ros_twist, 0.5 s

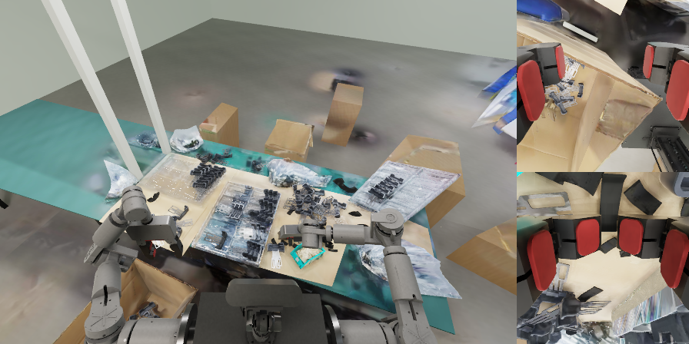R 565 -203 12, 38 2 -93, -5 100 1, 3. L 380 432 157, -1 -1 -100, 1 -100 1, 106. Camera -116 28 1238, 70 -2 -71, 0 -100 3

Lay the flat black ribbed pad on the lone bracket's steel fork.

right_twist: {linear: {x: 0.018, y: 0.005, z: 0.099}, angular: {x: 0.00, y: -0.01, z: 0.00}}
right_gripper: {position: 0.000}
left_twist: {linear: {x: 0.000, y: 0.000, z: 0.000}, angular: {x: 0.00, y: 0.00, z: 0.00}}
left_gripper: {position: 0.106}
